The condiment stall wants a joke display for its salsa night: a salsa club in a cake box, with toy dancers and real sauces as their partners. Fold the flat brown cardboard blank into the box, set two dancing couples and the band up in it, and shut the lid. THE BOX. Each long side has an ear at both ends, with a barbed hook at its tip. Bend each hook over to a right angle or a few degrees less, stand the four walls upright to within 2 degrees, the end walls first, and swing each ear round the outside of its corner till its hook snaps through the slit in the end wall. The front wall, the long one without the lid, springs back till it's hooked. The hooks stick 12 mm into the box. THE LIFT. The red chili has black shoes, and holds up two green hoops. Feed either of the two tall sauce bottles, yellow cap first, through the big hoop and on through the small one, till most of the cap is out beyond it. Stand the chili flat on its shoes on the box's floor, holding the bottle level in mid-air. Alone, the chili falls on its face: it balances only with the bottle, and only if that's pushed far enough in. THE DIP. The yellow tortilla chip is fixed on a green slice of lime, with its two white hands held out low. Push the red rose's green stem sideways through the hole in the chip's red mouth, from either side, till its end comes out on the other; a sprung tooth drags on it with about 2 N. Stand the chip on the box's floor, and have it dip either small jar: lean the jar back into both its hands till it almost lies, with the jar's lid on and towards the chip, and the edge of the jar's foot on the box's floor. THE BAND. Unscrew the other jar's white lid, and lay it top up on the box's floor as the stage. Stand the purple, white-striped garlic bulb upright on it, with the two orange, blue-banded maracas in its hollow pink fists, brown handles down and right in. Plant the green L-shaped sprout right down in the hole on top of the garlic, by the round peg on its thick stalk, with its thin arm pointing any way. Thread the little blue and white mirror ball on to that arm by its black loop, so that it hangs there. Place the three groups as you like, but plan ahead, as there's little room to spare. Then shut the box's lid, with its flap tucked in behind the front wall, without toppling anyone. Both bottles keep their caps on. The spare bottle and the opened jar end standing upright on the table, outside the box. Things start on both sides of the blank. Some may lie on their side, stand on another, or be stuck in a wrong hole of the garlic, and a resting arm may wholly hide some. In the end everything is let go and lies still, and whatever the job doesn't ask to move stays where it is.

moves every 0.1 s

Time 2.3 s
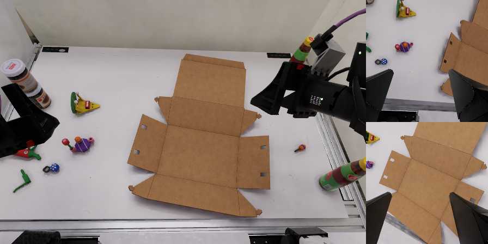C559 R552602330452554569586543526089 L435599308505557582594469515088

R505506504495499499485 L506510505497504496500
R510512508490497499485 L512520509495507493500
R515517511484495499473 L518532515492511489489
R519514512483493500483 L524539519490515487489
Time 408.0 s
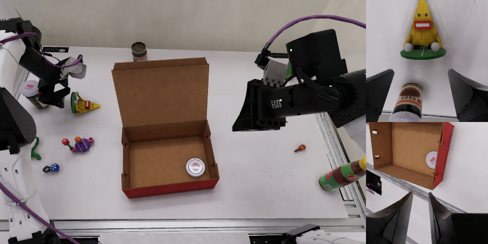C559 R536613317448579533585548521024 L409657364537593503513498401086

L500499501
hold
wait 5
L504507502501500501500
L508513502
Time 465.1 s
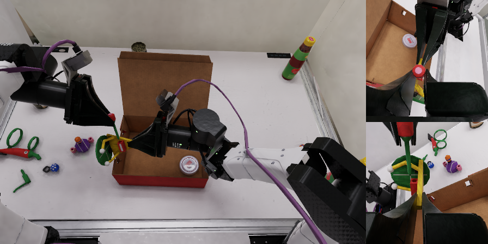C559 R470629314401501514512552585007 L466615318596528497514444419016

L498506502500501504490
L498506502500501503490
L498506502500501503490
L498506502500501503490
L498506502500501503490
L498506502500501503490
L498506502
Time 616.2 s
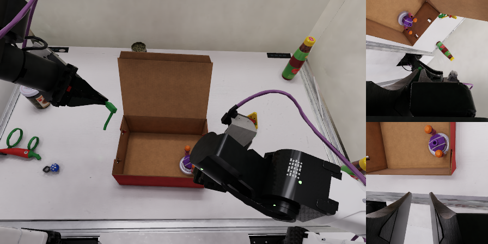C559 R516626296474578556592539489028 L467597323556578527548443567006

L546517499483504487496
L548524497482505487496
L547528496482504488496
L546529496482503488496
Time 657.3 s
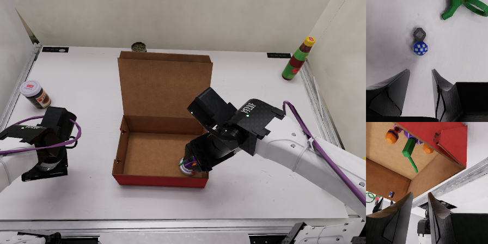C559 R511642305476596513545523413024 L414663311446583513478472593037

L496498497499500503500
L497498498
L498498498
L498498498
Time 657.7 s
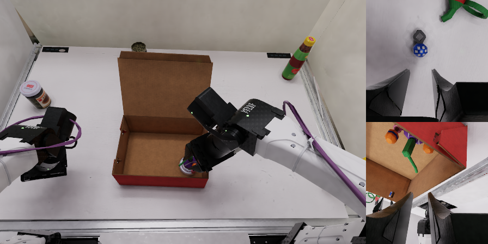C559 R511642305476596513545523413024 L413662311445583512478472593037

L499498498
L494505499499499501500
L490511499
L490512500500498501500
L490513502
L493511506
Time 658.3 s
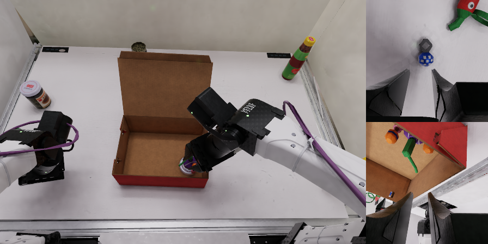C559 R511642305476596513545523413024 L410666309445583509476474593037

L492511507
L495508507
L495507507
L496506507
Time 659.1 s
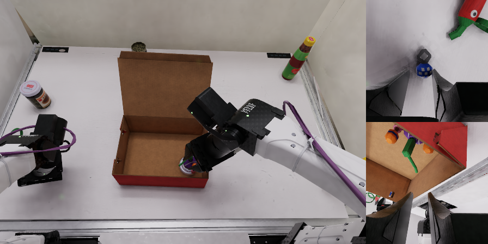C559 R511642305476596513545523413024 L406670310444582510476473593037

L498504505
L500502504
L501501504
L500502504
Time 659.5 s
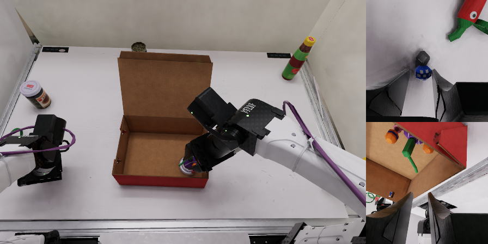C559 R511642305476596513545523413024 L406671310444582510477473593037

L500501503
L501502503
L501502503
L501502503
L501501503
L500501503
L501501503
L501501503
L501501503
L501501503
L501501503
L501501503
L501500503
L500500502
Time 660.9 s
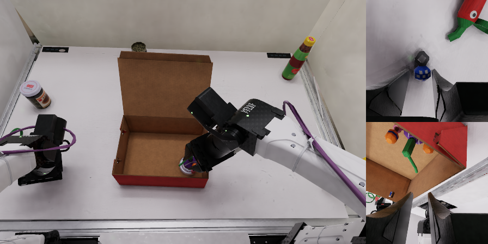C559 R511642305476596513545523413024 L406671311444582510477473593037

hold
hold
hold
hold
hold
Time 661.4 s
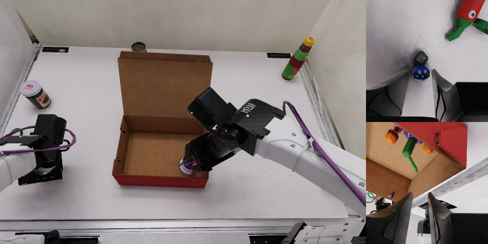C559 R511642305476596513545523413024 L406671311444582510477472593037

L501500500500499500464
L501500500500499500464
L500500500500499500476
L500499500500499500476
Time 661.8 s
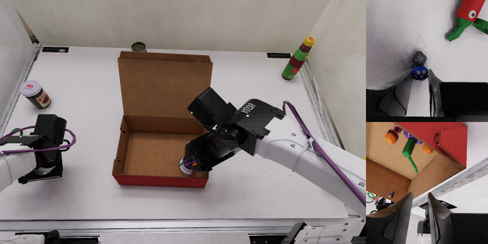C559 R511642305476596513545523413024 L406671311444582510477472593025

L500500500500499500476
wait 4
L501489500
L501479500
L500474501
L500473501
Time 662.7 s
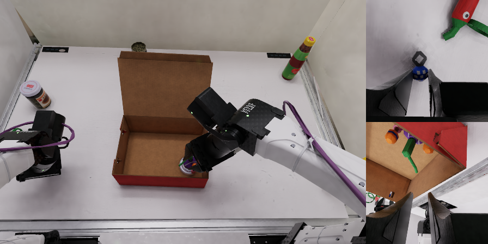C559 R511642305476596513545523413024 L406668312444582510476472593025

L500480499
L500487498
L501491498
L500492500
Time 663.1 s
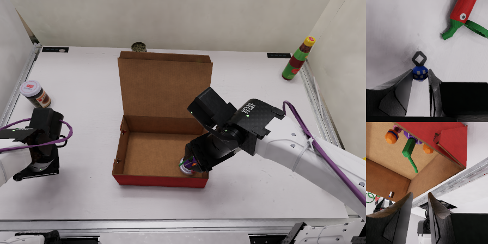C559 R511642305476596513545523413024 L406666311444582509476474593025

L500492502
L500492502
L500492503
L500492503
L500492503
L500492503
L500492503
L501492503
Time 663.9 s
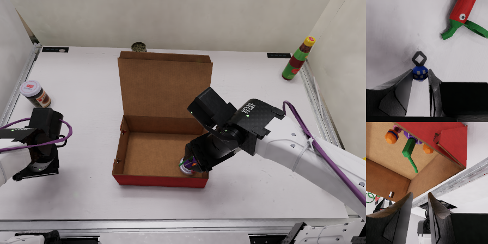C559 R511642305476596513545523413024 L406665311444582509476473593025

L500494502
L500497500
hold
hold
L504489500501504499490
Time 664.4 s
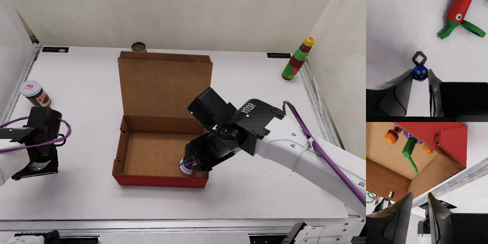C559 R512642305476596513545523413024 L406664311444582510476472593025

L507477501501508499490
L515476501503515498490
L521482501503522498490
L527494498501528498490
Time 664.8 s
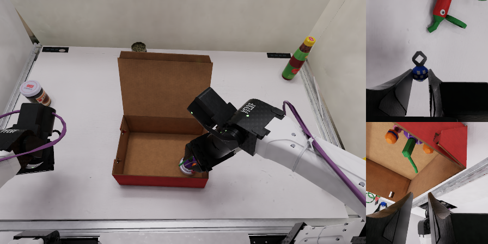C559 R512642305476596513545523413024 L409655312445581522485465593025

L530501496498531498490
L530504497498531500490
L530501500499532501490
L530500500500532503490
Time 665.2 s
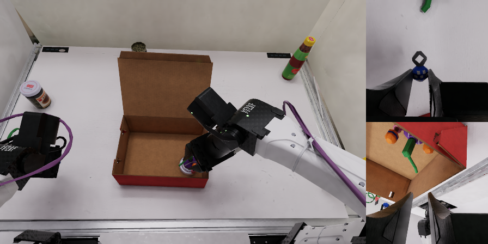C559 R512642305476596513545523413024 L417653310452580536511465593025

L529498500501532504490
L528498500501531506490
L527498500500531507490
L526497500500530509490
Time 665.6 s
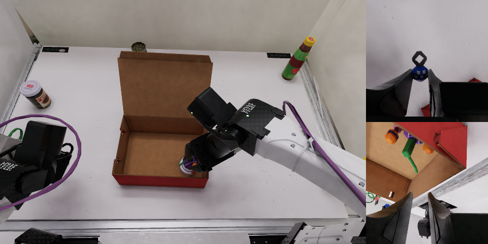C559 R512642305476596513545523413024 L425651309460577550539465585025

L525497501500530510490
L524497500500529512490
L521496501501528513490
L520496501501527514490
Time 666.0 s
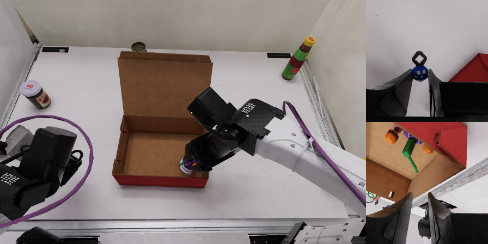C559 R512642305476596513545523413024 L433648307469574560564470571025

L519495502501527515490
L519495502502527516490
L519494503502526516490
L519493504503526516490
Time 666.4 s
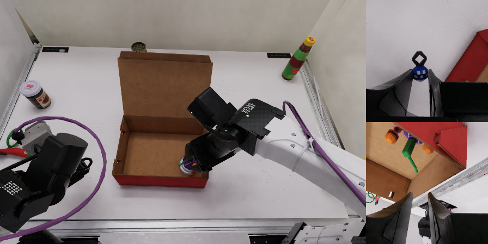C559 R512642305476596513545523413024 L438647306475571566581478554025

L519492504503525516490
L520491505504526516490
L521490506504526515490
L522489507504526515490
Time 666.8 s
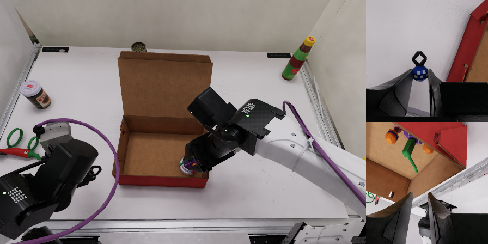C559 R512642305476596513545523413024 L444646304483568572595493529025

L523488507505525515490
L525487508505526515490
L526487508505526515490
L524488509505524514490
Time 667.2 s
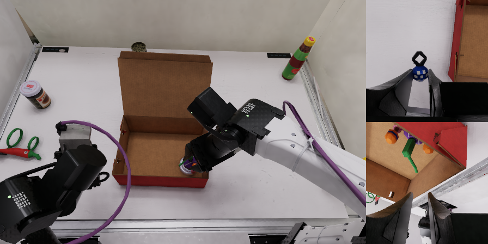C559 R512642305476596513545523413024 L449645303492565575600507505025

L523489509505522512490
L521490509505519510490
L517491509504514506490
L517491508504513505490
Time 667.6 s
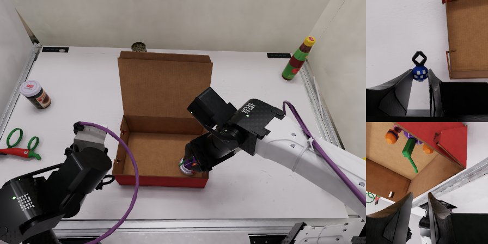C559 R512642305476596513545523413024 L451644303497564577598518489025

L518492507504513504490
L521492507504514504490
L523492506503515505490
L520493506503512503490
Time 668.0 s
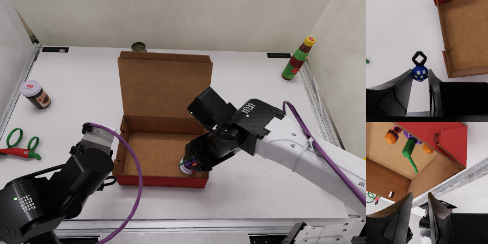C559 R512642305476596513545523413024 L453643303500563578595525480025

L518494506502509501490
L515495506502506498490
L514496505502505497490
L514496505502504497490
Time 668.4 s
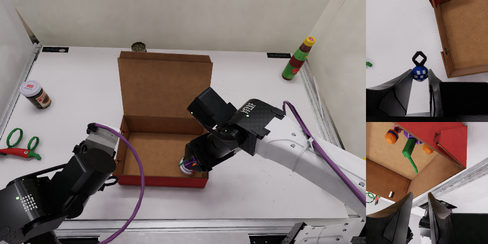C559 R512642305476596513545523413024 L454643304501563578593527477025

L514496505502504496490
L514496505502504496490
L514496505502504496490
L514496505502504496490
L514496505502504496490
L513497504502504496490
L513497504501504496490
L513497504501503496490
L513497504501503496490
L513497504501503496490
L513497504501503496490
L513497504501503496490
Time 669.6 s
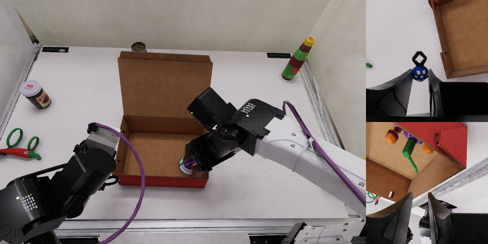C559 R512642305476596513545523413024 L454642304502562578593527476025

L512497504501503497490
L510497503501503497490
L507498502501502498490
L504499500
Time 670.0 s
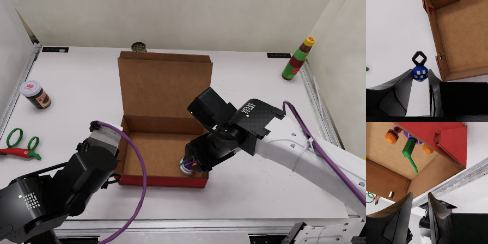C559 R512642305476596513545523413024 L456642305504562579594525475025

L503499500
L503499500
L502499500
L502499500
L502499500
L508498500501509504490
L515497500502516508490
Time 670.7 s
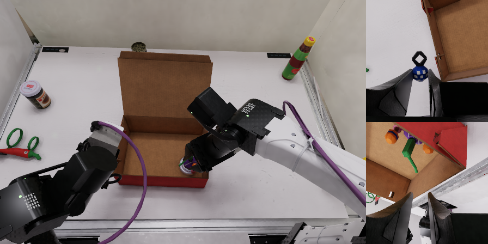C559 R512642305476596513545523413024 L457641305506562579593526472025

L520496500502522511490
L523496501503524513490
L523495502503525514490
L524495502503526514490
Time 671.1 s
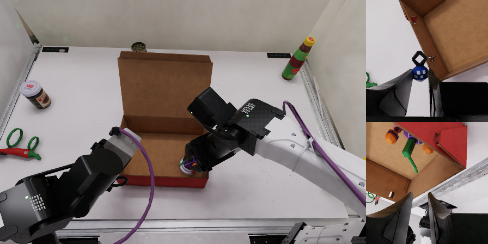C559 R512642305476596513545523413024 L462641305516562577581537454025

L524495502504527513490
L524495501504528513490
L525496501504529512490
L526497501504529512490
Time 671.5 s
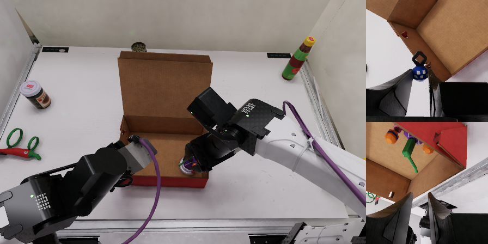C559 R512642305476596513545523413024 L468640305527563573562547437025

L526497501505529511490
L526496501505529510490
L527496501505530509490
L527496501505530509490
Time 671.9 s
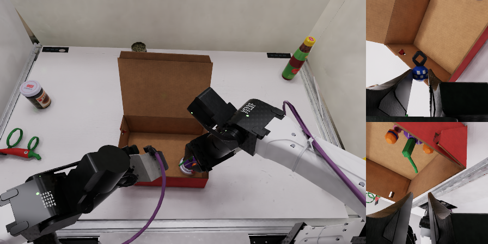C559 R512642305476596513545523413024 L473640305539564566538555425025

L527497501505530509490
L528496500506530508490
L527496501506530507490
L526497501506530506490
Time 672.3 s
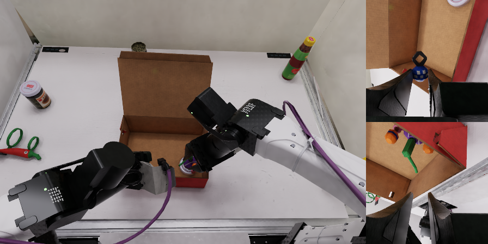C559 R512642305476596513545523413024 L480640305549566557511560421025

L525497501506530505490
L526497500506531504490
L526498499506531504490
L527498499506532503490
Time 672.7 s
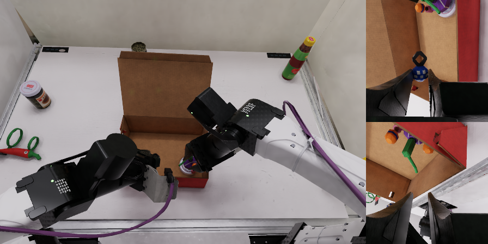C559 R512642305476596513545523413024 L485641305558568545486563424025

L526498498506532502490
L526499497505532501490
L524499496505531500490
L522499495504529499490
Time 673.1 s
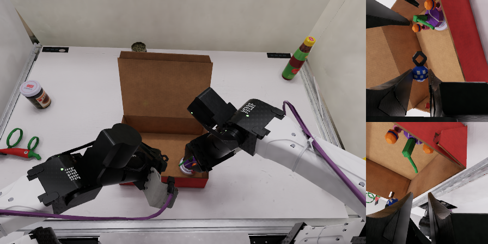C559 R512642305476596513545523413024 L491642306566569531464565433025

L519498495504525498490
L517498495503522497490
L515498495503520497490
L513499496502519498490
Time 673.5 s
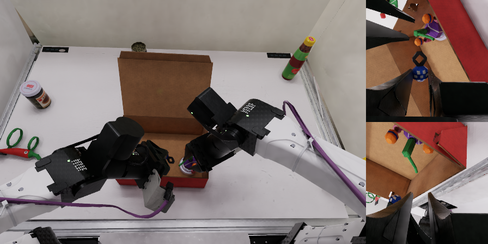C559 R512642305476596513545523413024 L495642306571568520452567444025

L512499496501516498490
L510499496501515498490
L506501494499511498490
L502502494498507499490
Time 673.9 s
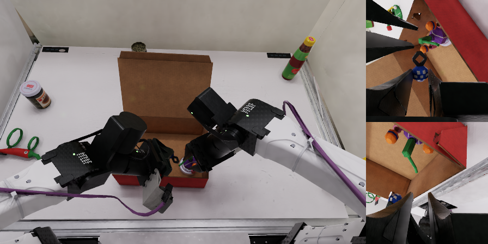C559 R512642305476596513545523413024 L498641306573567514446569452025

L500502494497505499490
L500502495497503499490
L499502495497503499490
L499503496497502500490
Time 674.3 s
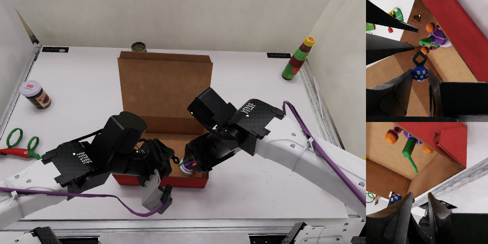C559 R512642305476596513545523413024 L498641306574566513446570453025

L499502496497502500490
L499503496496502500490
L499503496496502500490
L498503496496502500490
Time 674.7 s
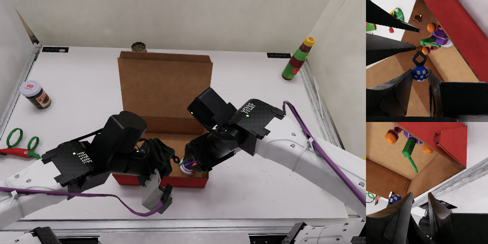C559 R512642305476596513545523413024 L499641306574566513446570454025

L498504496496501500490
L498504495496501500490
L498504495496501500490
L498504495496502500490
L498504496496501500490
L498504495496501500490
L498504495496501500490
L498504495496501500490
L498504495496501500490
L498504496496501500490
L498504495496501500490
L498504495496501500490
L498504496496501500490
L498504496496501500490
L498504496496501500490
L498504495496501500490
L498504495496502500490
L498504496496501500490
L497504496496501500490
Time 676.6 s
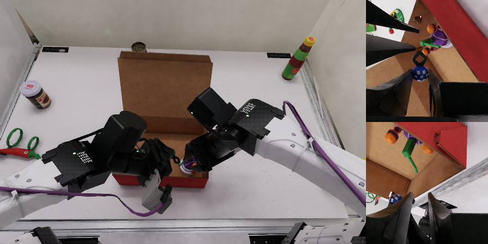C559 R512642305476596513545523413024 L499641306574566512446570454025

L497504496497501500490
L497504496497501500490
L498504496497501500490
L498504496497501500490
L497504496497501500490
L498504496497501500490
L498504496497501500490
L497504496497501500490
L497504496497501500490
L498504496497501500490
L498504496497501500490
L497504496497501500490
L497504496497501500490
L497504496497501500490
L497504496497501500490
L498504496497501500490
L498504496
